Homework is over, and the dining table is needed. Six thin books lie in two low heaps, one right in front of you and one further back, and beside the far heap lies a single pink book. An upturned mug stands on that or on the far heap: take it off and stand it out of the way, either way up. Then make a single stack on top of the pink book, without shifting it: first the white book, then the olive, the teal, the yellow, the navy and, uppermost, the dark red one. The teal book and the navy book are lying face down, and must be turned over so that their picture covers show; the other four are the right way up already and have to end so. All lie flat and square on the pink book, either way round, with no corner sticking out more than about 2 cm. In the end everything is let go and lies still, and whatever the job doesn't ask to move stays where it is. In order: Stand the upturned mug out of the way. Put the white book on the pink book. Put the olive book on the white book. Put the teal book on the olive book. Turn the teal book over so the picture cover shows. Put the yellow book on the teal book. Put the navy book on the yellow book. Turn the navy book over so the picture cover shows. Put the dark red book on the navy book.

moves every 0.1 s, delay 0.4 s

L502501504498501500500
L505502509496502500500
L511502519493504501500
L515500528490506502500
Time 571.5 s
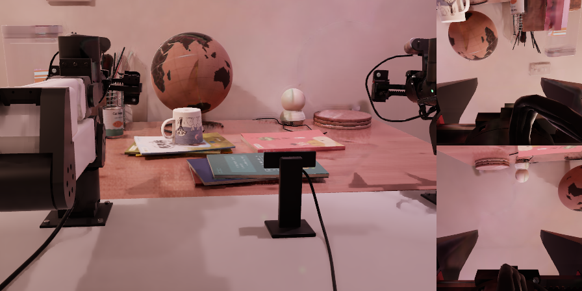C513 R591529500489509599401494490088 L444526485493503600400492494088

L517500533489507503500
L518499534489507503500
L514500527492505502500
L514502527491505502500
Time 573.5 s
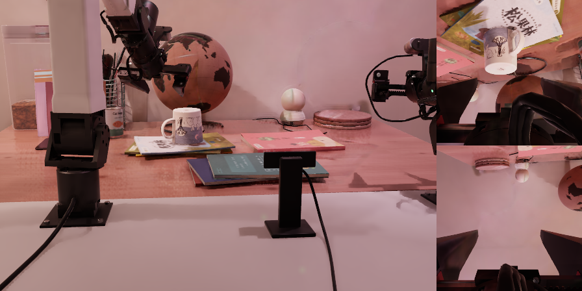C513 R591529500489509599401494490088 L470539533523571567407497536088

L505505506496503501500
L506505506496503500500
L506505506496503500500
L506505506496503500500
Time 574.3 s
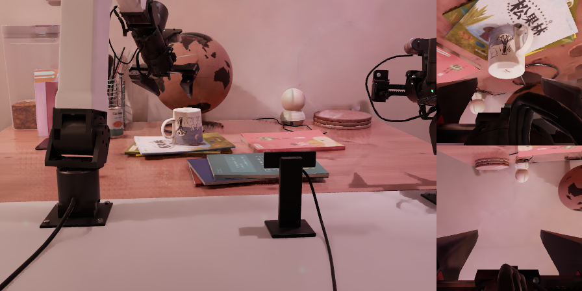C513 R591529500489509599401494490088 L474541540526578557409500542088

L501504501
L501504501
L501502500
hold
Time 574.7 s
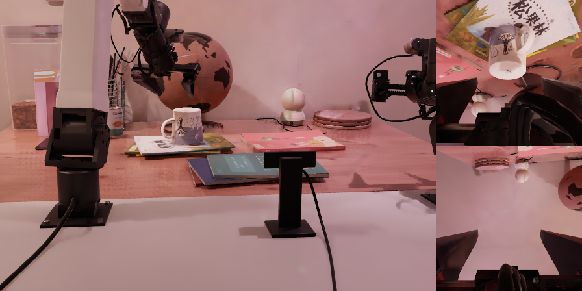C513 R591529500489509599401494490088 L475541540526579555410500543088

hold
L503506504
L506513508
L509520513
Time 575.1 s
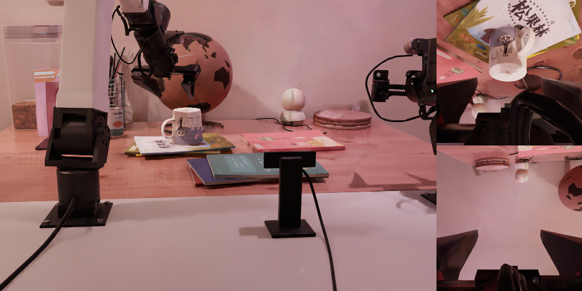C513 R591529500489509599401494490088 L475542540526580554410501543088

L510522516
L509524518
L509524519
L507519516
L505514513
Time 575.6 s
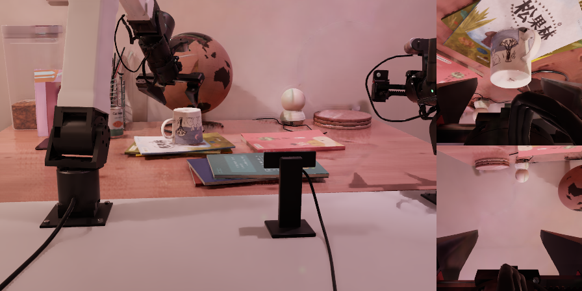C513 R591529500489509599401494490088 L478549544527581553411501545088

L502506508502498500494
L499502504502498500494
L499500502
hold
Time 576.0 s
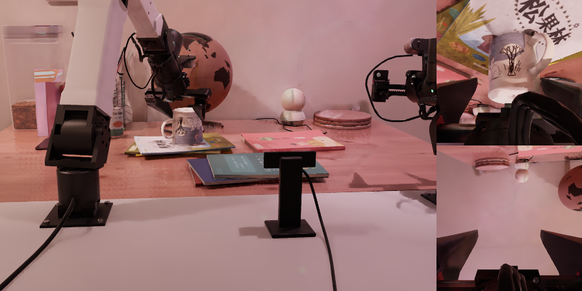C513 R591529500489509599401494490088 L482557549527580553411501545088

hold
hold
L500500500500500500477
L500500500500500500477
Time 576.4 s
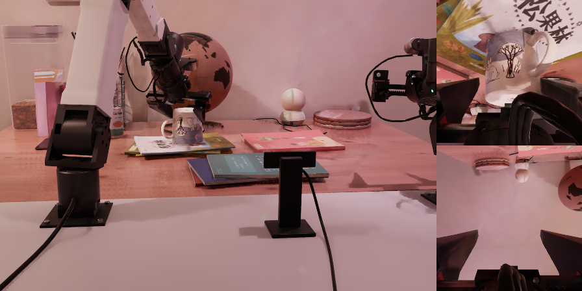C513 R591529500489509599401494490088 L482558550527580554410500544083

L501500499499500499486
L501499500499500499487
L501500499499500499487
hold
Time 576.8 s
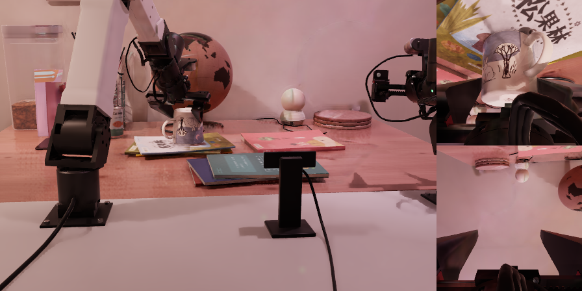C513 R591529500489509599401494490088 L481558550526580555410500543074

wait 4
L501489498
L501479496
L501471495
L500464500504500501490
L499471505506500501490
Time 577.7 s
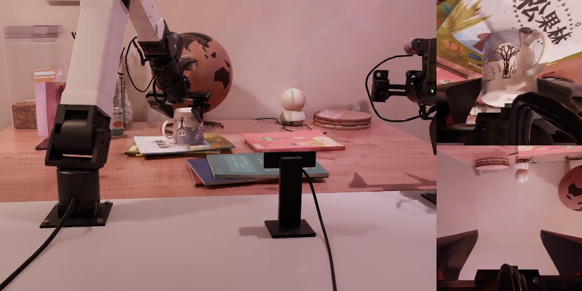C513 R591529500489509599401494490088 L481558550527580553410501543074

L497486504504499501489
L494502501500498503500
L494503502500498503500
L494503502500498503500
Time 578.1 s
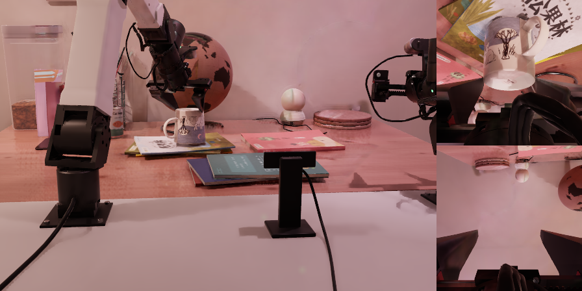C513 R591529500489509599401494490088 L483546548530579554411503545062

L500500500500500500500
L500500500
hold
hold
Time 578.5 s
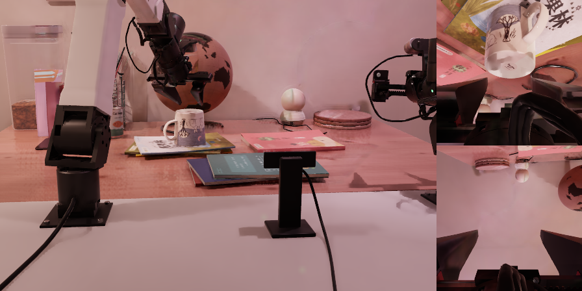C513 R591529500489509599401494490088 L483547547529580553410503544060

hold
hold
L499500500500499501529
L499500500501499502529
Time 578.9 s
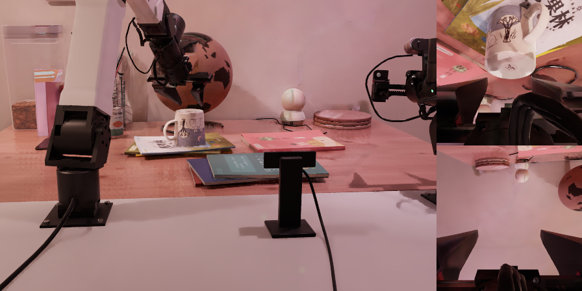C513 R591529500489509599401494490088 L483547547530580553411504545060

L497500500501499502517
L498500499501499502500
L499501500
L499504500502499502500
L499511500
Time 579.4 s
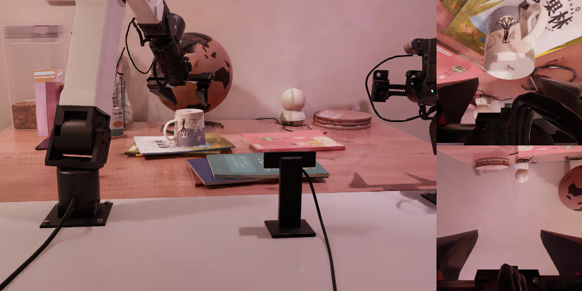C513 R591529500489509599401494490088 L483548547528580553410503544087

L499515500
L499512502
L500512502
L500511501
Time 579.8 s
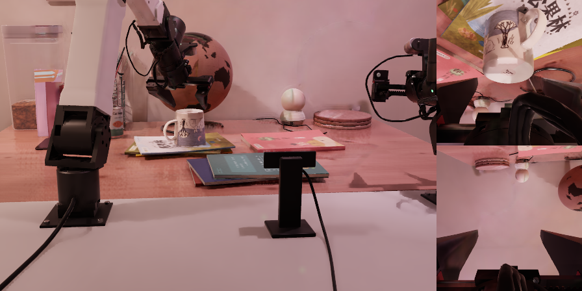C513 R591529500489509599401494490088 L482550547527580554410501543087

L499510501
L499509501
L499509501
L499506501
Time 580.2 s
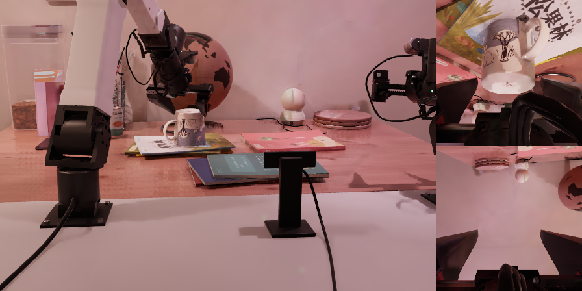C513 R591529500489509599401494490088 L483554547527579554410501543087

L499506501
L499507501
L499506500500499501488
L500504500500499501488
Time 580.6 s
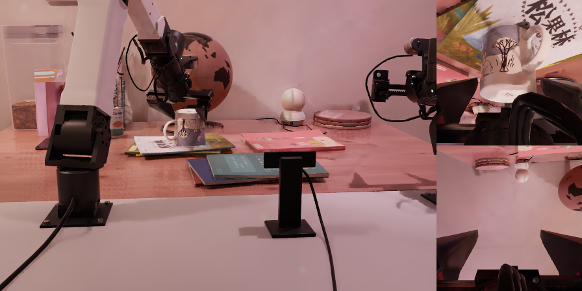C513 R591529500489509599401494490088 L483557547527579554410501543087

L499502501500499501493
hold
hold
hold
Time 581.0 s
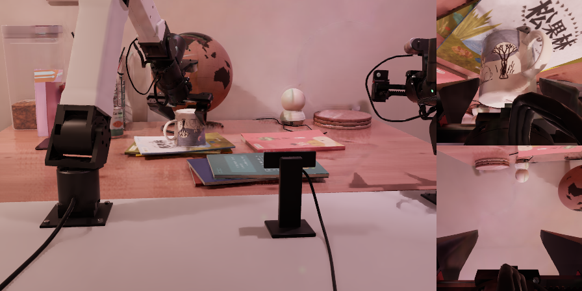C513 R591529500489509599401494490088 L483558547527580555410500543077

L499501501500500501479
L499500500500500500479
L499500500500500500482
L500500500500500500482
L500500500500500500482
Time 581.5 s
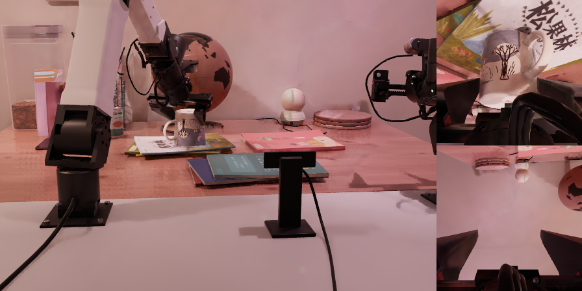C513 R591529500489509599401494490088 L483559547527580554410501543074

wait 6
L499497500
L499493499
L496486495
L493479492500498500490
L484475488501495500490
L477475486503492499490
L483482490503494499490
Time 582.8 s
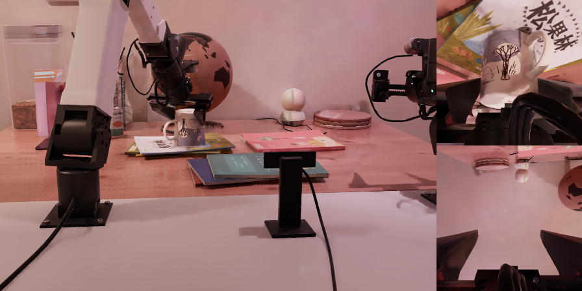C513 R591529500489509599401494490088 L482559546526581553410501543074

L481488491503492499490
L476491487503491498490
L470490485503489498490
L467488488505487498490
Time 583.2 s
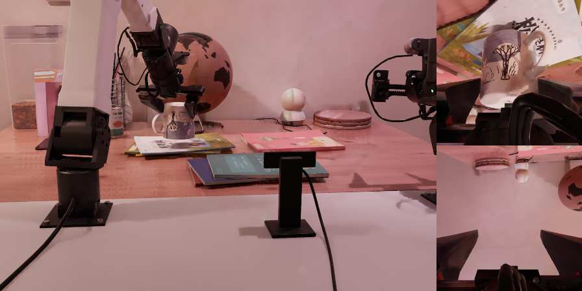C513 R591529500489509599401494490088 L474553540519582554406499535074

L469489488505488498490
L470490488505488498490
L481490495505492499490
L481489495505492499490
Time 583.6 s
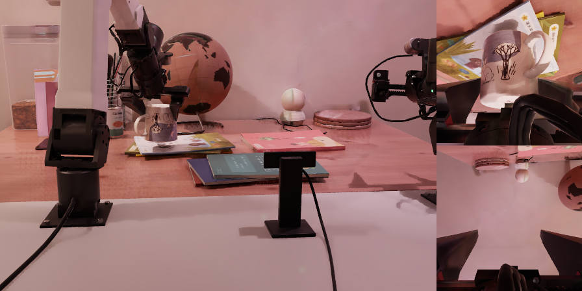C513 R591529500489509599401494490088 L463553532512582556402499522074

L476489491505491499490
L469490486504488499490
L479491493504492499490
L480491494504492499490
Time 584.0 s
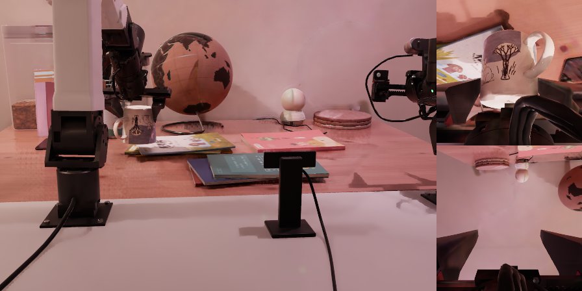C513 R591529500489509599401494490088 L453553527505582557400499509074

L476491490505491499490
L468491487505489499490
L478491494504492500490
L480491494504492500490
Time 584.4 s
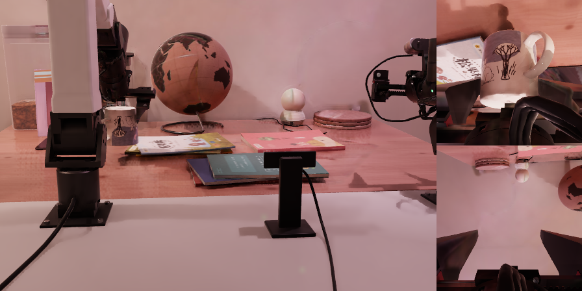C513 R591529500489509599401494490088 L443553521497582557400499497074

L476492490505491499490
L467492486504489500490
L479491493504493500490
L480491494504493500490
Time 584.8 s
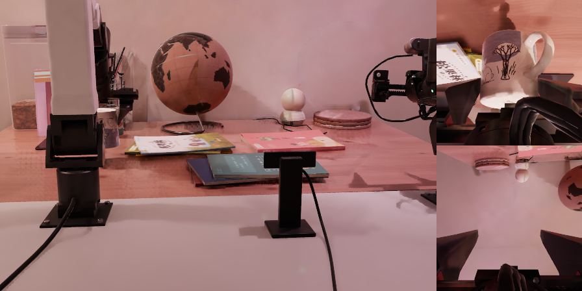C513 R591529500489509599401494490088 L434553516490582557401499484074

L475493489504491500490
L467493485504488501490
L478492492504492501490
L478492493504493501490
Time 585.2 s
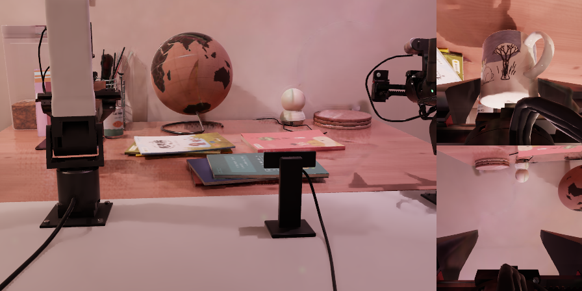C513 R591529500489509599401494490088 L424553510484581556404499473074

L474492490504491500490
L466492486504488501490
L478492493504493501490
L479494493504493501490
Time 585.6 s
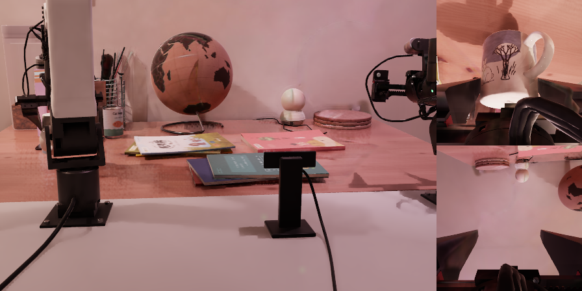C513 R591529500489509599401494490088 L414554504476582553408499460074

L474495491505492501490
L469495488504490502490
L474501492504492502490
L481505496504495502490
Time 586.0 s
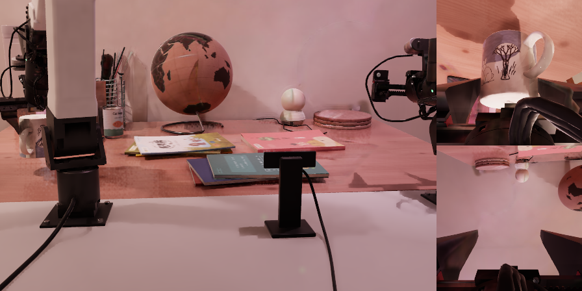C513 R591529500489509599401494490088 L404554498470582549414500449074

L485506498504496502490
L490498502504498502490
L494498505504500502490
L496501506504500502490
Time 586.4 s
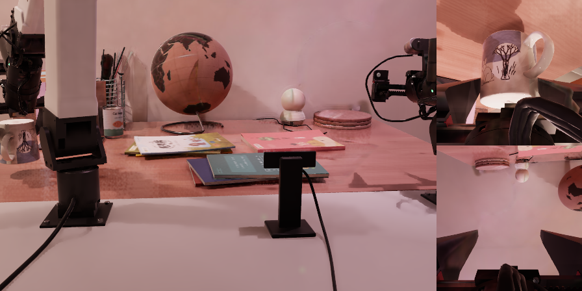C513 R591529500489509599401494490088 L394557492464581545421499438074

L497503506504501502490
L497501506504501502490
L496499507504501502490
L497497507504501502490
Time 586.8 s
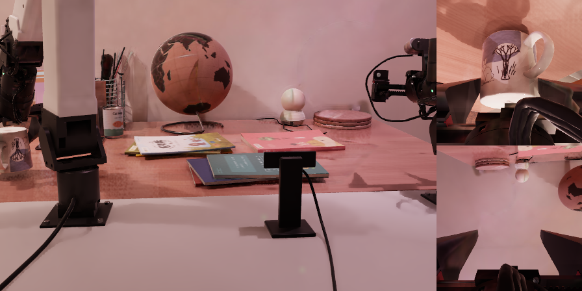C513 R591529500489509599401494490088 L392561491463581544423499436074

L498498506504501502490
L499501505503501501490
L500501504
hold
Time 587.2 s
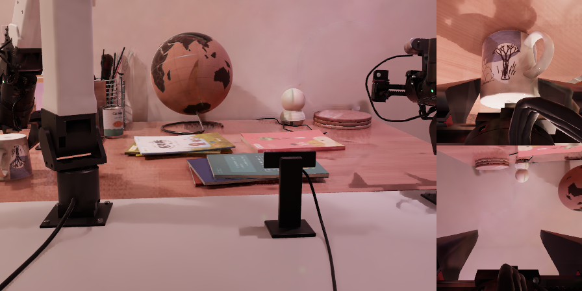C513 R591529500489509599401494490088 L392563491462581545423499436074

hold
hold
hold
hold
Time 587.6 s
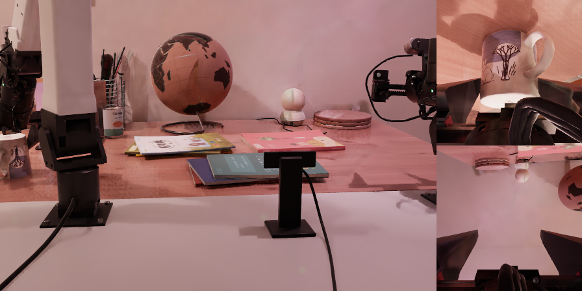C513 R591529500489509599401494490088 L391563493461579547423500436074

hold
L501500499500500500504
hold
L501500500500500500514
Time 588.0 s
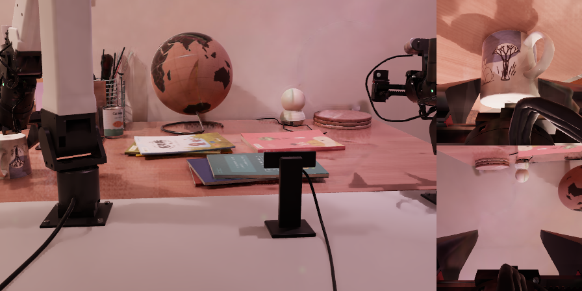C513 R591529500489509599401494490088 L391563493461579547423500436074

L501499500500500500513
L501496498500500500510
L501493498
L507483492
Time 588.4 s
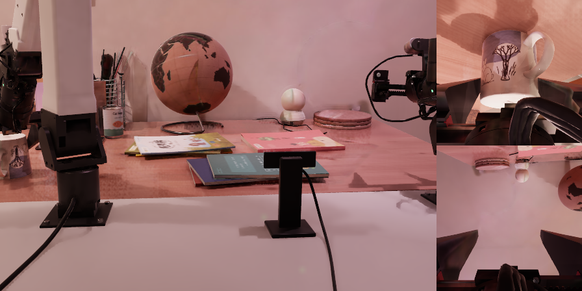C513 R591529500489509599401494490088 L391563492461579547423500436078

L512475486
L510481488
L512482488
L514476486
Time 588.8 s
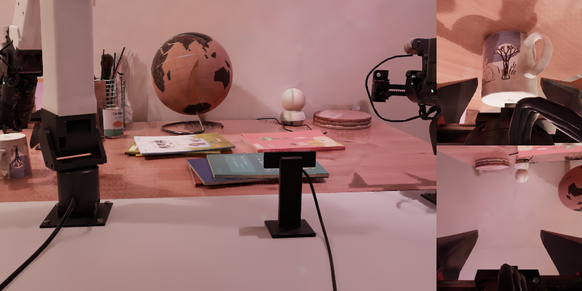C513 R591529500489509599401494490088 L393561491461579547423500436087

L512476488
L512476502
L513473514
L509476515
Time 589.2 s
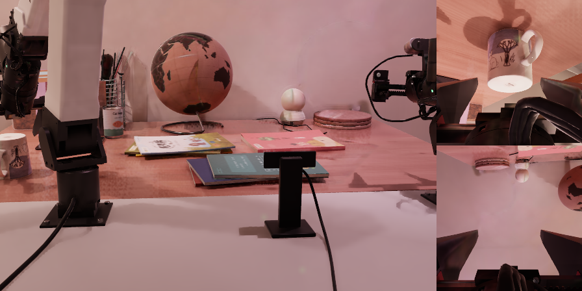C513 R591529500489509599401494490088 L397552486461579548423500437087

R492502505498499500500 L511483518501499500500
R484505510496498499500 L515487525501500499500
R487501509 L511489522
R484498513499500500491 L510496516502501500492
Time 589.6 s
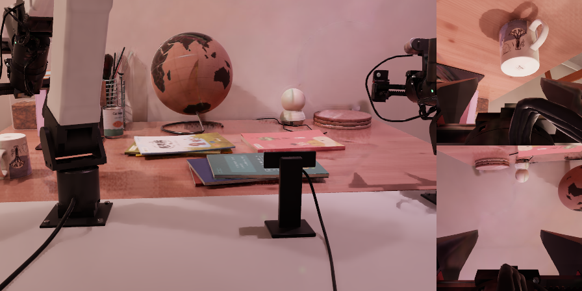C513 R591529500489509599401494490088 L402543489462579549421500439087

R476501518497499501491 L512502515501502501492
R471502521496498501495 L515503519503504500495
R483495514 L507500512503502501500
R482496514499499502493 L507500512503502501493
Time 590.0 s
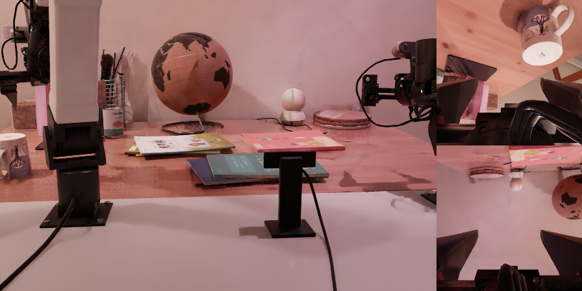C513 R585533504486516598401495487084 L408540496464579549420501440085

R476502518496498500493 L512502516503503500493
R470505521494497500500 L515504519503504500495
R481501514 L508501513503502500500
R481503513497499501493 L508501512503502500493
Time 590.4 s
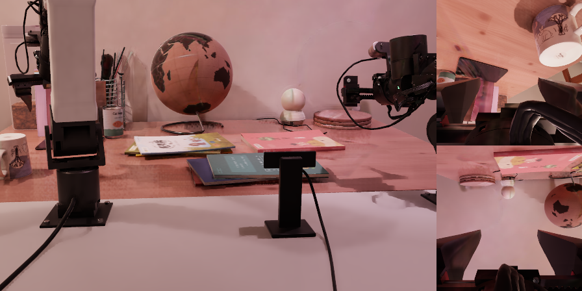C513 R576535509483522596401495484077 L412542501467579552417502445077

R475506517495499500493 L512502515503503500493
R469507521494498500500 L516504518503504500500
R481503513497499501500 L509501513503502500500
R481505513496498501493 L508501513503502500493
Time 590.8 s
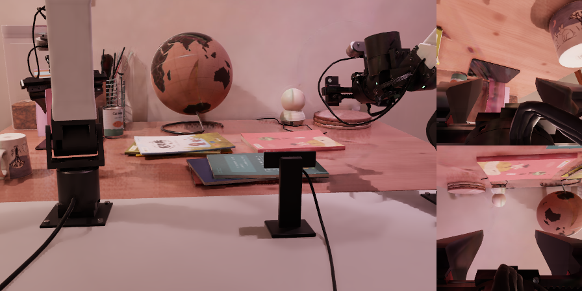C513 R567538515480529594402495480070 L417544506471578555414504449071

R475507517494498500493 L511502516503503500493
R468510520492497499500 L515504519503504500500
R480509512494498499500 L509500514503502500500
R481509511494498499494 L509498515504502500493
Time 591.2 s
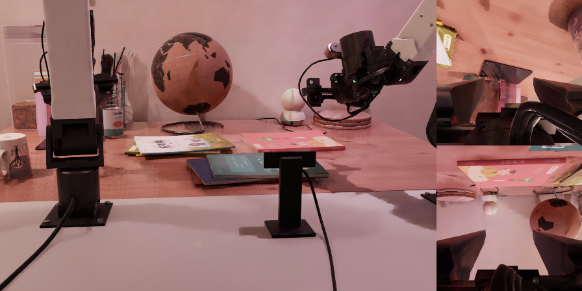C513 R557540521477535591403494478063 L423546511475577558411505454064

R475511515493497499494 L512499518504503500493
R468512519492496499500 L516502521504504500500
R479510511494497500500 L509499515504502500500
R480510511494498500493 L509499515504502500493
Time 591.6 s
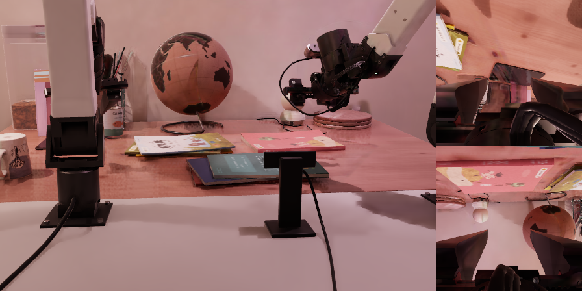C513 R548542527475542587403494476057 L428548515478577560409506459058

R474511515493497499493 L512500518504503500493
R468513518492496499500 L516502520504505500500
R480511510494498499500 L510499515504503500500
R481512510494498499493 L510499515503503500493
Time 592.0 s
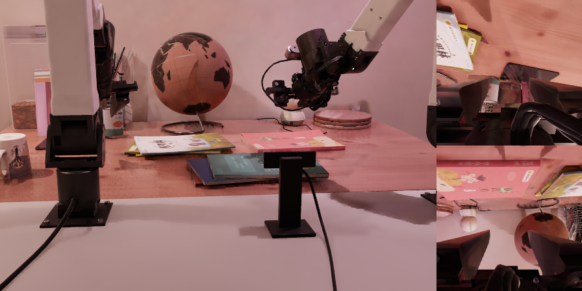C513 R538545533472548583404493472051 L433550520482576563407508464052

R475512516493497498493 L514500518503504499493
R469514519491496498500 L517502521504505499500
R480513510493497499500 L511500515503503499500
R481514509493498499493 L511500515504503500493
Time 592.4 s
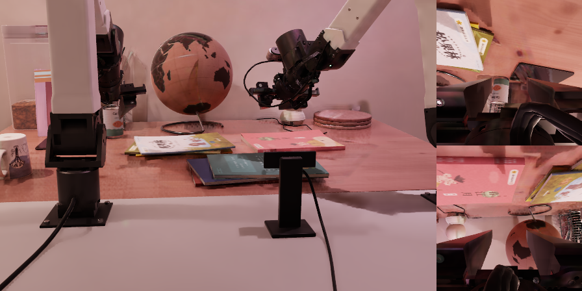C513 R529548539470554579405492470045 L437552525485575565405508469045

R475514514492498499493 L514501518504504500493
R469515517491496498500 L517503520504505499500
R480514509493497498500 L511499515503504499500
R482517509493498498495 L511501515503504500494
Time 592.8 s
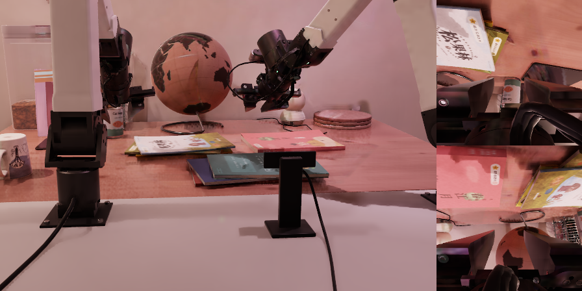C513 R519551545468560573406491467038 L442554530489574567404510474039

R476519514493498498495 L514505517503504500494
R477519513493497499500 L514506516503504500500
R487526506494498499500 L507512512503503500500
R495529503495499499500 L502517509503501500500
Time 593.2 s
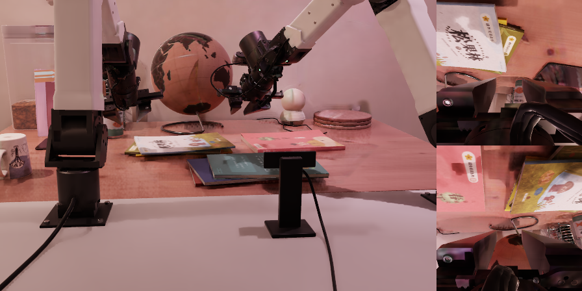C513 R510553551466566567407489464032 L447556535494572569403511480033

R498525502497500499500 L501514505
R500520503 L500512504
R500517503 L499511504
R502519502 L499512502
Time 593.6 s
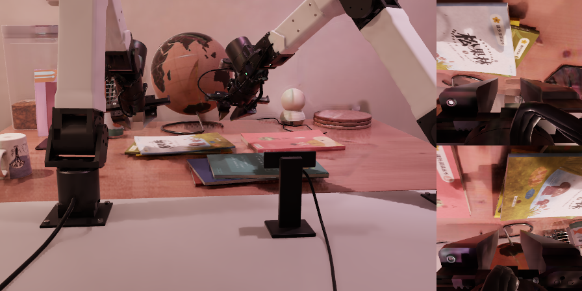C513 R503561554465570562408488462030 L451562538496571570402511484030

R502519500 L499509502
R502516501 L499507503
R501513501 L499505503
R501513501 L499505502
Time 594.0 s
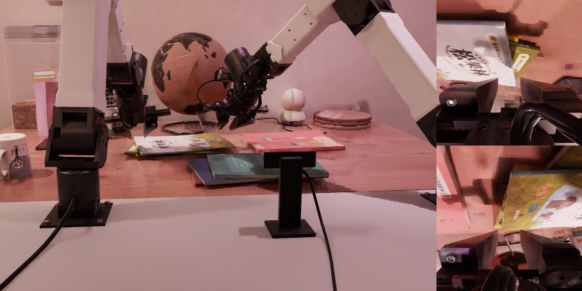C513 R503565555465570562408488462030 L451567538496571570402511484030

R502515500 L499505502
R502516500 L499507502
R502514500 L499504502
R501510500 L499503501
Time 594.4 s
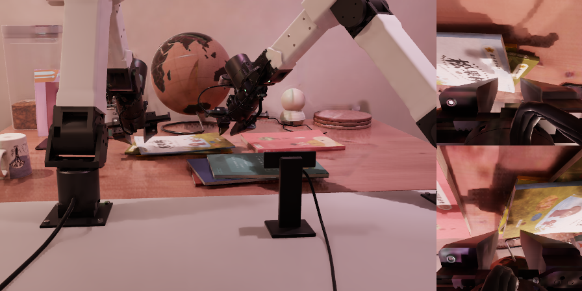C513 R503568555465570562408488463030 L451570539497571571402511484030

R501508500 L499503500
R501508500 L499503500
R501508500 L499503499
R501508500 L499503499
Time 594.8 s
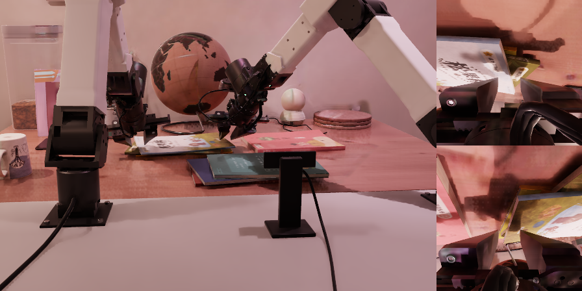C513 R504570555465570562408488463030 L451570539497570572402512484030

R502506499 L499503499
R502505499 L499503499
R502505499 L500503499
R502505499 L499503498
R502505498 L499502498
